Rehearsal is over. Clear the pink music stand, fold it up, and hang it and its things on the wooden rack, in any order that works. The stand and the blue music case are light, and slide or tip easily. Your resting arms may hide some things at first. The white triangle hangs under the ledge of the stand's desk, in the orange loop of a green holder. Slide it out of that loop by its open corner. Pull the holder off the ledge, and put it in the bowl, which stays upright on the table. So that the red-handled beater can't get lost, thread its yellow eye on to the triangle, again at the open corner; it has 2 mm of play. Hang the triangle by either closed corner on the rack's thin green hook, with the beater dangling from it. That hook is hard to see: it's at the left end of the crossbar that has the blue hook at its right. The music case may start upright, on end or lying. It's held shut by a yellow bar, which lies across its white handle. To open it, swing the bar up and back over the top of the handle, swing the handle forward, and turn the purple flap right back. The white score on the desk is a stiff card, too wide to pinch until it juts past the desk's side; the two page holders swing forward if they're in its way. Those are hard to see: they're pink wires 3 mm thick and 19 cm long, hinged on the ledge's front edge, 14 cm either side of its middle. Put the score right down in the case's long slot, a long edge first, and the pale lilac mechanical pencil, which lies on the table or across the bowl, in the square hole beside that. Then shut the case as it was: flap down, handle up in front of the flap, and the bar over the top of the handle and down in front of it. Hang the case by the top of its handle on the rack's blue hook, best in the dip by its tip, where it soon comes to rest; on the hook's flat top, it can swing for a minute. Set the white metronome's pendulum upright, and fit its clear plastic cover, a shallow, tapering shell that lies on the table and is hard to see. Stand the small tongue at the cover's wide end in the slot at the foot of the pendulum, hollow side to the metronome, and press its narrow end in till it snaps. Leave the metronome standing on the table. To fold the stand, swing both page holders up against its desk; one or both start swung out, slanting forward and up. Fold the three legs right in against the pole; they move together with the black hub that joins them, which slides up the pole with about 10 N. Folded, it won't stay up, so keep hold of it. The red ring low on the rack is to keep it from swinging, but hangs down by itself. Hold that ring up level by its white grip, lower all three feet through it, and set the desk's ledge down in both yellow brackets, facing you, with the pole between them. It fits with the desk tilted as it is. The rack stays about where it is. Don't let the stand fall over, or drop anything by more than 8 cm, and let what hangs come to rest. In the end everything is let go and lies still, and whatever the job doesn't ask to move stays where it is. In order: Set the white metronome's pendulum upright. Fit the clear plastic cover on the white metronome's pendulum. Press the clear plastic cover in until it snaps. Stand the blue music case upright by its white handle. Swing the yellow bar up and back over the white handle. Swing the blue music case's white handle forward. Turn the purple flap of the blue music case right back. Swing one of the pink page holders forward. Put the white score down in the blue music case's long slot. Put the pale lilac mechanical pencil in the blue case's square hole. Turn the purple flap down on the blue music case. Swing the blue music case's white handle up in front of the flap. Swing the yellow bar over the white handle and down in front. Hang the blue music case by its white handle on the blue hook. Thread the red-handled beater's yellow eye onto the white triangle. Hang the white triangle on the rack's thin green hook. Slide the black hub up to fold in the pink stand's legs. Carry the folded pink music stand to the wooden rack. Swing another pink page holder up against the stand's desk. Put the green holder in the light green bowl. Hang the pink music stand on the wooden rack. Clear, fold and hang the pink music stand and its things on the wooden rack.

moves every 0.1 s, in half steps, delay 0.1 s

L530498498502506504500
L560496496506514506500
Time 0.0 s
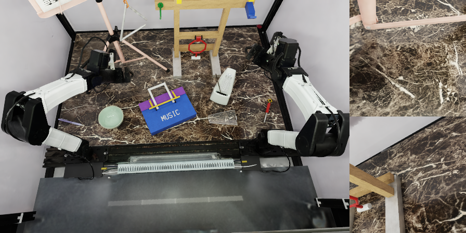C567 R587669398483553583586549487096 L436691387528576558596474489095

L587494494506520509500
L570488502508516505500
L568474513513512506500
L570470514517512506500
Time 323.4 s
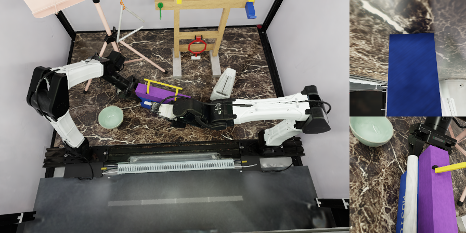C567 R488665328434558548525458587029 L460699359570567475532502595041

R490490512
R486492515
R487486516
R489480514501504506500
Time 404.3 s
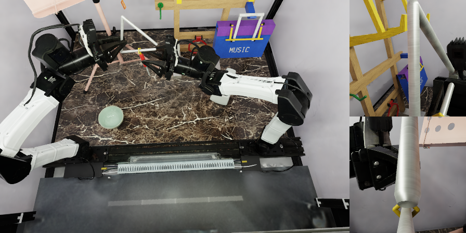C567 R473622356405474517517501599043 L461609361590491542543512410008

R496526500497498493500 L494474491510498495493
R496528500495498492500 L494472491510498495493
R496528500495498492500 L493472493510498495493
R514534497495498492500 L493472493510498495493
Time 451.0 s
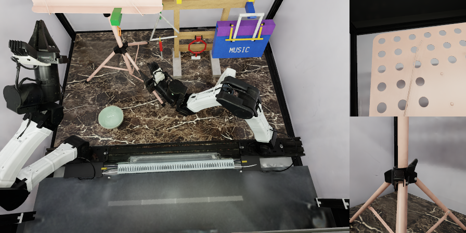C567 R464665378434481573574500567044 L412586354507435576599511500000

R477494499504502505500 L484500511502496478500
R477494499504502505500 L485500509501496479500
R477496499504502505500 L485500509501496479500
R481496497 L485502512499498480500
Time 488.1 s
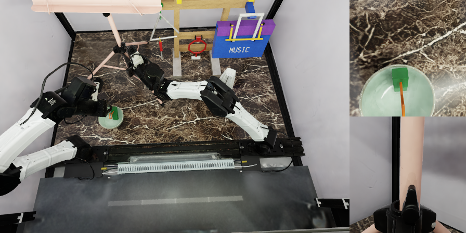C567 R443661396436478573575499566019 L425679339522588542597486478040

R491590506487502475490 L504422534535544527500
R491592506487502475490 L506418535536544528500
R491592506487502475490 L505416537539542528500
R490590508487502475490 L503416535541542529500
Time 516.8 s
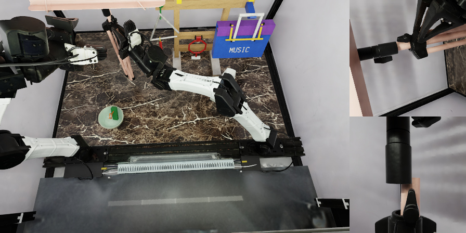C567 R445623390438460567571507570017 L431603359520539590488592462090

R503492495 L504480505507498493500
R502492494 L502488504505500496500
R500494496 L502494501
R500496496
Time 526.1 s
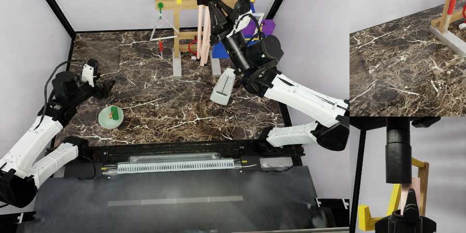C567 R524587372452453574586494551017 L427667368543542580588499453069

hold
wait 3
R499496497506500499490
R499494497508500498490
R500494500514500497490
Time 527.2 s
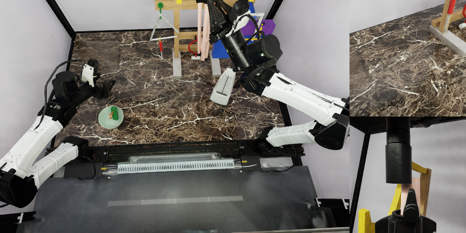C567 R524586373450449570585488552017 L427668368543543579588499453069

R495518523500492500490 L579504539482508498500
R494520525497490501490 L579486544489502495500
R495518523496490502490 L571470541495500492500
R496516524496490502490 L575472546498496492500
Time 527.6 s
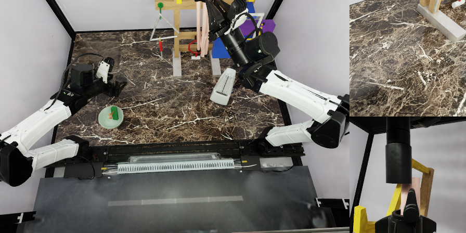C567 R523587376447449568583485554017 L438676372546557568585495448069

R499514523497490505490 L577480547500494493500
R500510522497490505490 L575478546502494494500
R502508523498490506490 L580478549503492495500
R505504522498490506490 L582476550504490493500
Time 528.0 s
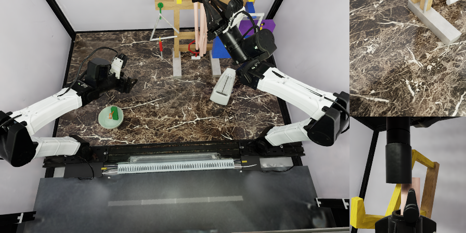C567 R521590380443450565580484558017 L449679377546562564584493447069

R506500520497490508490 L576472549507490493500
R510494521499490509490 L581478548507488493500
R510486521499490509490 L581480548509486494500
R512478518501492510490 L579476547512486493500
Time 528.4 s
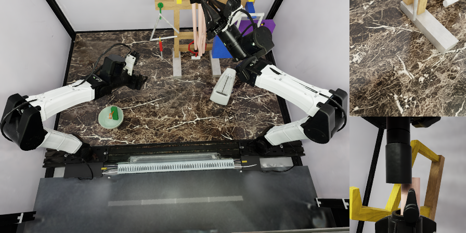C567 R520593383439452563576484562017 L460682382543564563585494448069

R515470514503494509490 L585480545514486493500
R518464509507496512490 L584480547514484493500
R520462506510496511490 L578476545515484491500
R520462506510498511490 L585478545518484490500
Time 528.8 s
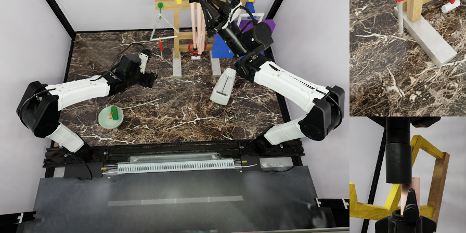C567 R520594386435452559573483566017 L471685386540564566587497451069

R518464505511500509490 L586478544521482490500
R518466505511502509490 L580476542519482489500
R517470504506504509490 L585478541522482488500
R518474505503506509490 L587478539523480486500
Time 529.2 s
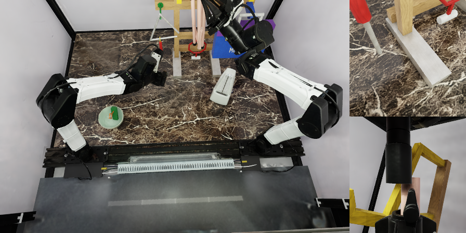C567 R520592386434449554571479567017 L483688391536561570589500454069

R519476507501506510490 L582474539523480486500
R519478507501508510490 L589478536526480486500
R518480509499508509490 L588478533527480484500
R518482509499508509490 L581474533527480484500
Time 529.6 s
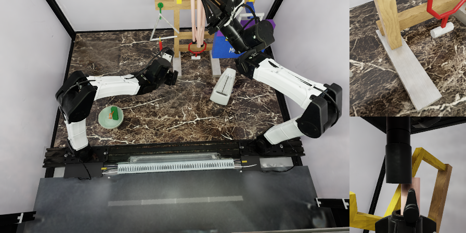C567 R520591385434447553571478567017 L494691395533555577591503459069

R517488511497508508490 L585478531528480482500
R512494510497506505490 L581476529529480481500
R507500507496504502490 L580474528529480478500
R501504506 L557472518523484479500
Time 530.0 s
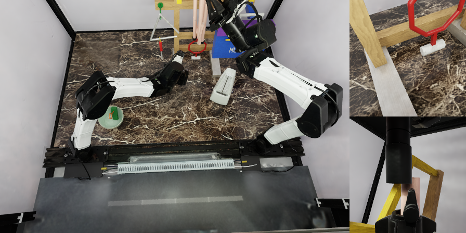C567 R522588386437444555574480565017 L506694399529546584593505464069

R497506501 L548468514520484480500
R496506500 L542464513519486479500
R494506498 L547462512520486477500
R496506500 L542470508519488479500
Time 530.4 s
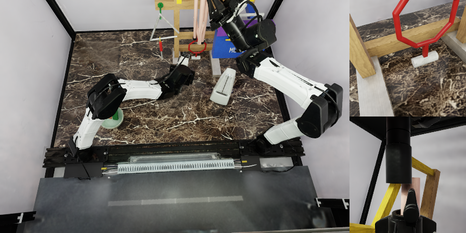C567 R523588387438444556574482564017 L512694401527539588595504469069

R496506500 L539476502515490481500
R496506500 L535474501514490483500
R496506500 L534470503514492483500
R497504498 L532470502512492482500
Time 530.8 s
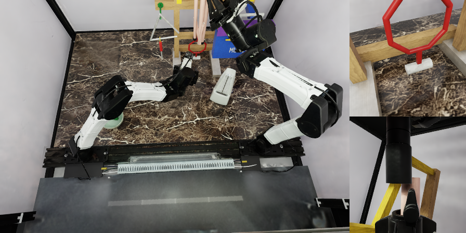C567 R523588387438445556574482564017 L516695402526534590596503471069

R497504498 L532474502511492483500
R498502496 L527476498510494485500
L523474498509494487500
L518474495508494488500
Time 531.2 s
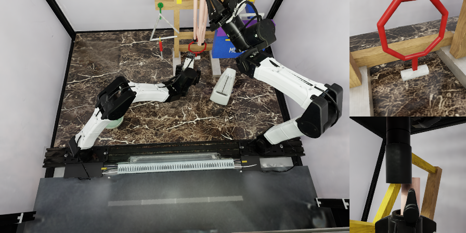C567 R522589387437446556574481565017 L518695402525531592596501473069

L515472495505496489500
L515474495505496489500
L515476495505496489500
L515478495505498489500
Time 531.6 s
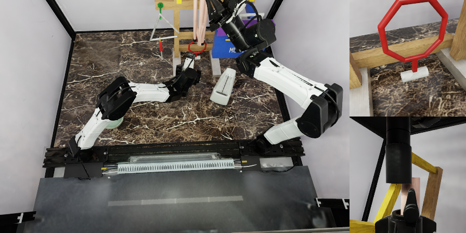C567 R522589387437446555574481565017 L519694402525529592597500474069

L510486495503498492500
L503496499
hold
L498504503
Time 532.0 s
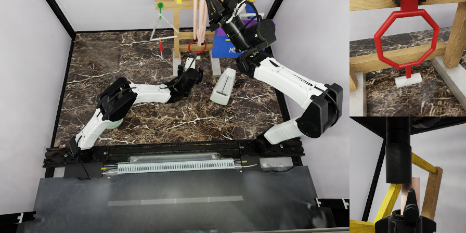C567 R522589387437446555574481565017 L521692401525527593597496475069

L499504502
L499502502
hold
hold
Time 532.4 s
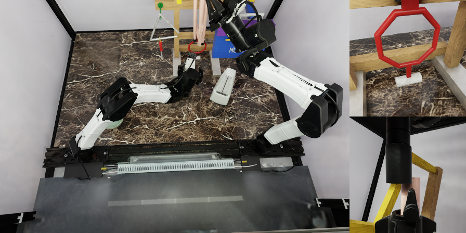C567 R522589387437446555574481565017 L521692402525527593597496475069

hold
L504506512
L507514526
L509522537
L505534544498500506500
L501538550497500508500
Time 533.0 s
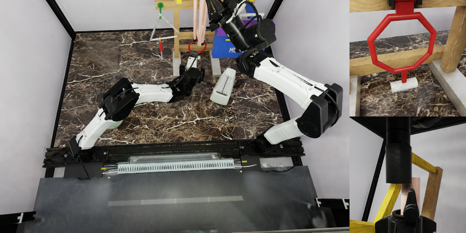C567 R522589387437446555574481565017 L523692404525525593597494475069

L499536554496502509500
L501534550496504509500
L502534549496504509500
L504534545498504511500
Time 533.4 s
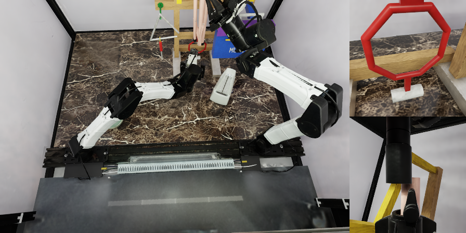C567 R522589387437446556574481565017 L524696411524525594597494477069

L504534538497504512500
L501532532497504512500
L499526521495504511500
L497520519496504509500
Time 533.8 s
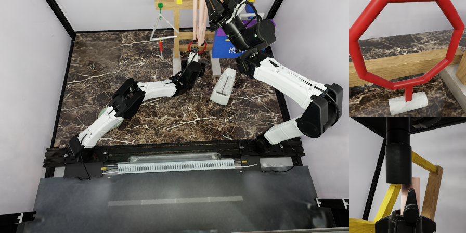C567 R522589387437446556574481565017 L525700417524525594597495477069

R501496498 L497518519496504509500
R501496498 L498518522496504509500
L496522524496504509500
L495526526496504509500
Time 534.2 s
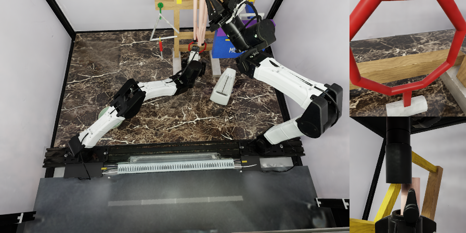C567 R522589387437446556574481565017 L526700419524526594597495477069

L494524520496504509500
L493520515498504511500
L492516509498504511500
L496510507499504509500
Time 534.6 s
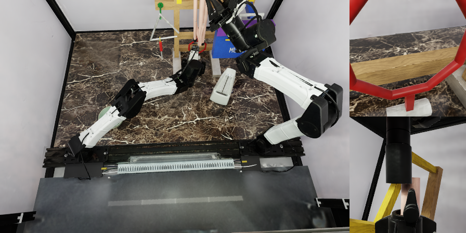C567 R522589387437446556574481565017 L526702421524526593597496476069

L496510507497502508500
L496510507497502508500
L494510506498502506500
L494508506
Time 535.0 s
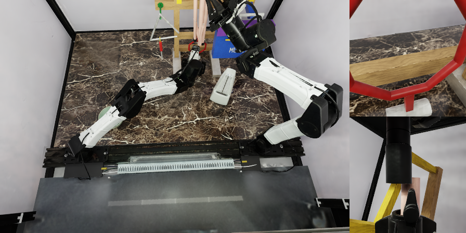C567 R522589387437446555574481565017 L526702421524527593597497476069

L495508504
L497508501
L500506496
L500506496
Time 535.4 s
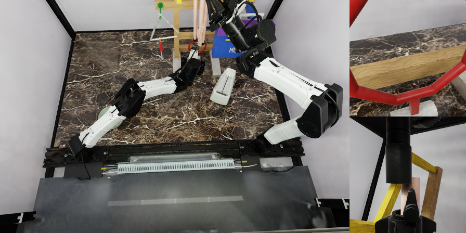C567 R522589387437446556574481565017 L525703422524527593597499475069

L500506496
L500506496
L500506496
L502504497
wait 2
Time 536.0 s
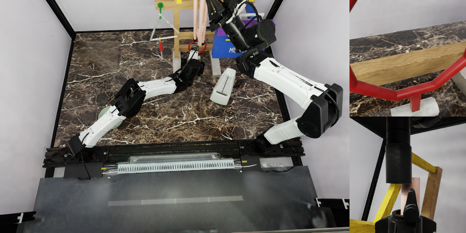C567 R522589387437446556574481565017 L525704422524528593597499475069

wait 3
L502502504
L503504509
L505508515
L508506517
L507500519
